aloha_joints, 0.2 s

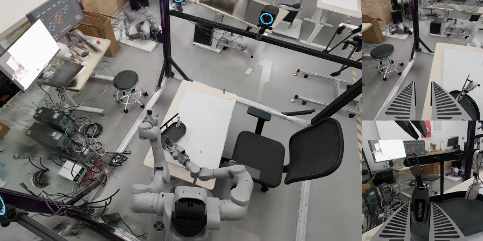R joints 0 -27 -117 -89 64 32 -34, 513 171 94, 70 66 -25, 65 -74 -14, 42. L joints 26 -15 -10 -115 85 74 -77, 663 283 270, 77 -2 -64, -3 -100 0, 35. Camera -101 41 1500, 51 3 -86, 8 -100 2
[0.457, -0.258, -0.177, -2.001, 1.490, 1.283, -1.346, 0.29, 0.006, -0.465, -2.040, -1.551, 1.115, 0.560, -0.587, 0.35]

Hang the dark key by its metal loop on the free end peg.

[0.457, -0.258, -0.177, -2.001, 1.490, 1.283, -1.346, 0.30, 0.000, -0.447, -2.029, -1.527, 1.129, 0.562, -0.575, 0.00]
